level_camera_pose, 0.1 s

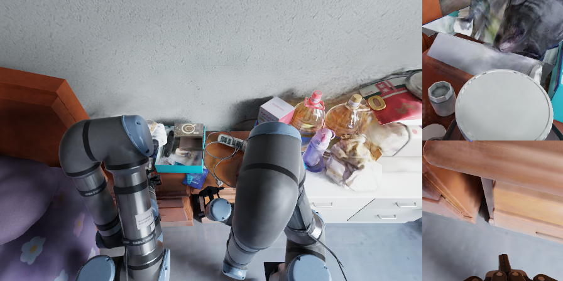R -23 1008 403, -13 93 34, 96 3 29, 0. L -329 886 517, -32 57 75, 92 0 39, 87. Camera 1299, -1 77 64, 100 2 0
R494752351487593534596503529000 L418721379468557575592500539087

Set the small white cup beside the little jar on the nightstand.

L418721378468558575592500540088
